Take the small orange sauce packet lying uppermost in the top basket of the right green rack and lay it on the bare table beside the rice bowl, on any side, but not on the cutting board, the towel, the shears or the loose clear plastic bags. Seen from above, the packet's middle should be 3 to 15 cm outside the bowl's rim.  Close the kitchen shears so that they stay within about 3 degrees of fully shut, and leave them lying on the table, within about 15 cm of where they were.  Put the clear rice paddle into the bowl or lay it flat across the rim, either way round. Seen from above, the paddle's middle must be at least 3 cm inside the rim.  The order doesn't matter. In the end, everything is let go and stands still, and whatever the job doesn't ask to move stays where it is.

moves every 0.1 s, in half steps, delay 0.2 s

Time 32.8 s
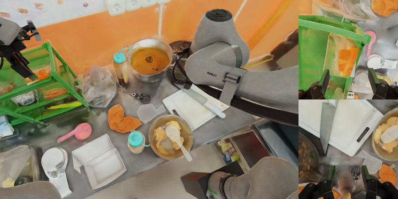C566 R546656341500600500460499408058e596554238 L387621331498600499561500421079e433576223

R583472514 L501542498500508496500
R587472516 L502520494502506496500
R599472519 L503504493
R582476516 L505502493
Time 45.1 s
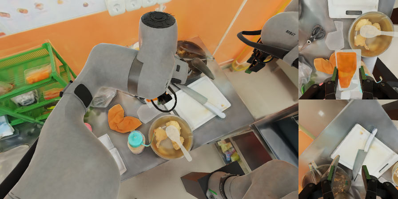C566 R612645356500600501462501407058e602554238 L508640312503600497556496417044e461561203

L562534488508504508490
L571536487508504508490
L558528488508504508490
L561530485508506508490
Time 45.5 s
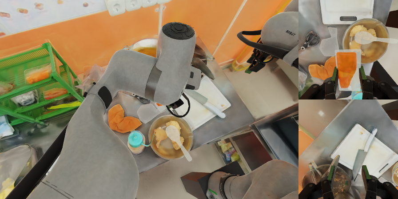C566 R612645356500600501462501407058e602554238 L520646309503600496556495417044e465563205

L565532487508506508490
L572534485508504506490
L559528489508504506490
L562530488507506505490
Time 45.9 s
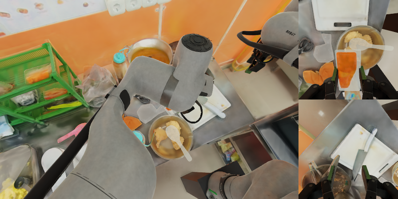C566 R612645356500600501462501407058e602554238 L529651307502600496555496417044e467564207

L565532487507506505490
L574536486508506506490
L561528489508506506490
L565530487508506506490
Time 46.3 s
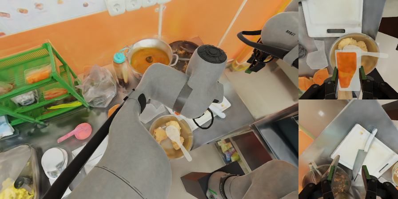C566 R612645356500600501462501407058e602554238 L540658304502600496555496417044e471567209

L565532485507504505490
L573538482508504506490
L560530487509506504490
L564534484509506504490
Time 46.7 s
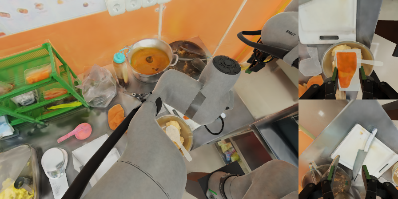C566 R612645356500600501462501407058e602554238 L548663301501600496555496417044e475569211

L565536485507506503490
L571538481507506503490
L560530487507506503490
L558540486507506503490
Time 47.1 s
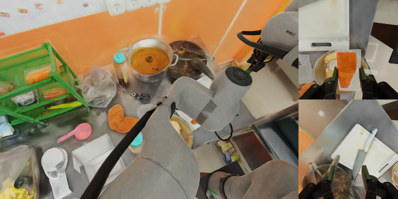C566 R612645356500600501462501407058e602554238 L558670297501600496555496417044e479573213

L558548488507506503490
L560558487507506503490
L550546491508506501490
L543556492508506501490
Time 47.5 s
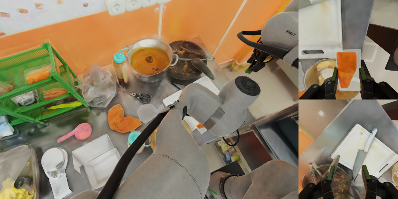C566 R612645356500600501462501407058e602554238 L566677294501600496555496417044e484577216

L535562495508506501490
L533572495508506501490
L528558497508506501490
L522562499508506501490
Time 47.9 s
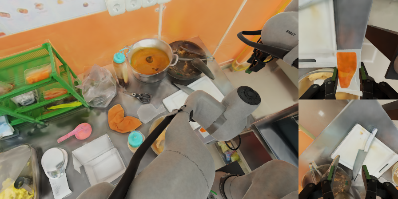C566 R612645356500600501462501407058e602554238 L571690292501600496555496416044e488582218

L515566500508506501490
L512572503508506501490
L510560502507506503490
L508556501507506503490
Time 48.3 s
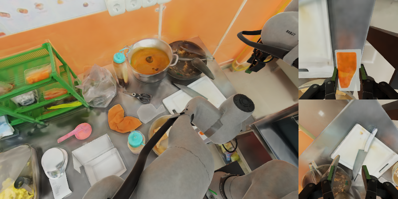C566 R612645356500600501462501407058e602554238 L573700292501600496555496416044e490587221

L507544503508506501490
L507536505510506502490
L507528505510506502490
L506522502510506502490
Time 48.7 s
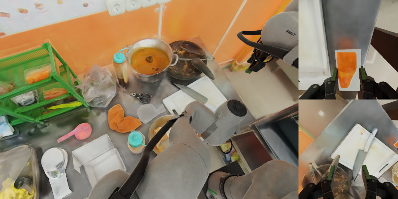C566 R612645356500600501462501407058e602554238 L573710292501600496555496417044e492591223

L507516503508506501490
L507512503508506501490
L507510505508506501490
L507508505508506501490
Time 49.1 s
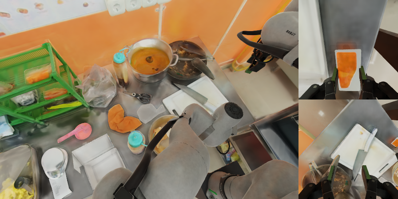C566 R612645356500600501462501407058e602554238 L573714292501600496555496417044e493593224

L507510503508506501490
L507504503508506501490
L507500503510506502490
L507494503510506502490
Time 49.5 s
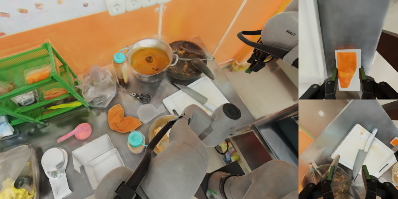C566 R612645356500600501462501407058e602554238 L573717292501600496555496417044e493595225

L507490503508508501490
L506490502508508501490
L506490502508508501490
L504490500506506502490
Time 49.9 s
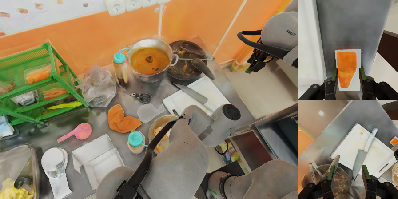C566 R612645356500600501462501407058e602554238 L573717292501600497555497417044e494595225

L503492497
L502492496
L497494497
L496494498
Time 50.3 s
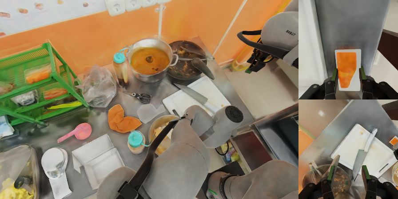C566 R612645356500600501462501407058e602554238 L575717292500600500553500415044e494595225

L494494498
L494494498
L494496498
L495498496
L493500495
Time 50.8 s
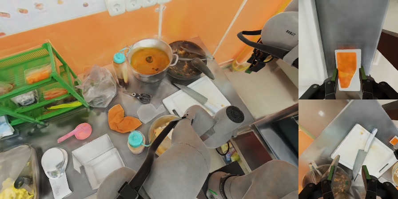C566 R612645356500600501462501407058e602554238 L575716293500600500553500415044e494595224

L493500495
L495500496
L495500496
L497500497
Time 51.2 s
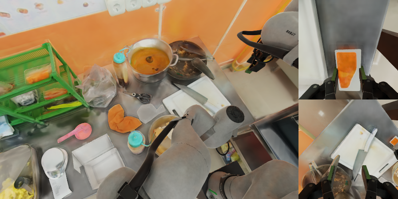C566 R612645356500600501462501407058e602554238 L574716293499600500553500415044e494595224

hold
hold
hold
hold
hold
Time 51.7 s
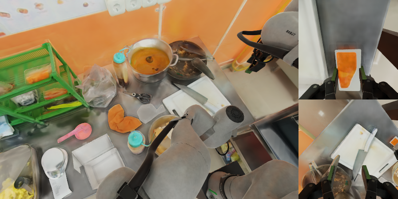C566 R612645356500600501462501407058e602554238 L574716292499600499553500415044e494595224

hold
hold
hold
L502478501501500498515
L502454501501500498515
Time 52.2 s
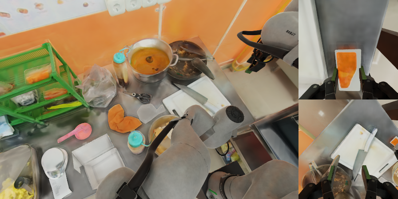C566 R612645356500600501462501407058e602554238 L574716292499600499553500415044e494594224

L500420500501500498515
L498394499500500500512
L495374496
L496368494
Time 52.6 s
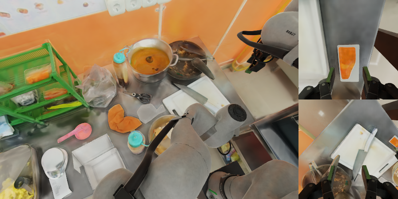C566 R612645356500600501462501407058e602554238 L574705293500600500553500415059e492589222

L497368492
L500370491
L504414491
L508454492495500496500
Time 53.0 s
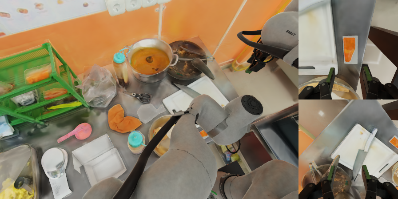C566 R612645356500600501462501407058e602554238 L573685293498600502553503415059e488582218

L513490495493500495500
L513510495491500496500
L513514495491500496500
L515512496493500495500
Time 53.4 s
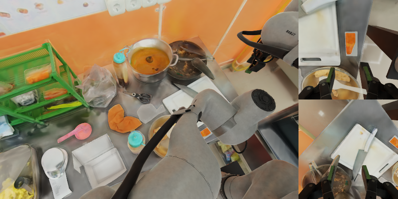C566 R612645356500600501462501407058e602554238 L572680293498600503553504415059e487579216

L515510500495502496500
L513508506
L512504507
L510500511
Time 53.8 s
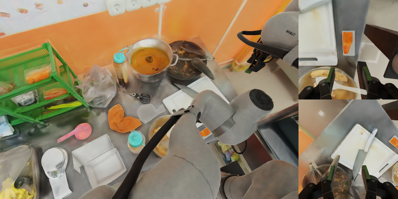C566 R612645356500600501462501407058e602554238 L573681291499600500553500415059e487579216

L507498509
L506498507
hold
hold
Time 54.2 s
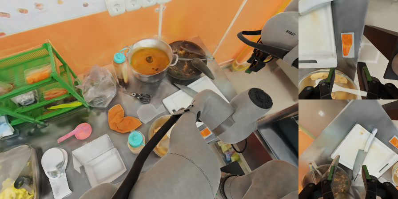C566 R612645356500600501462501407058e602554238 L574681292500600500553500415059e487580217

hold
hold
hold
hold
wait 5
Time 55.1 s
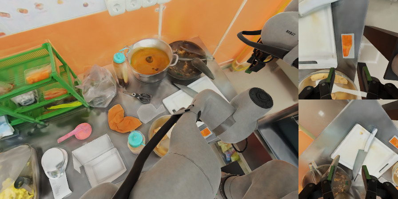C566 R612645356500600501462501407058e602554238 L574681292500600500552500415059e488581217

hold
hold
hold
hold
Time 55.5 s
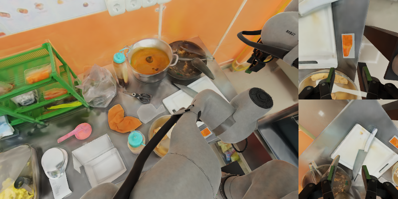C566 R612645356500600501462501407058e602554238 L574681292500600500552500415059e488581217

done
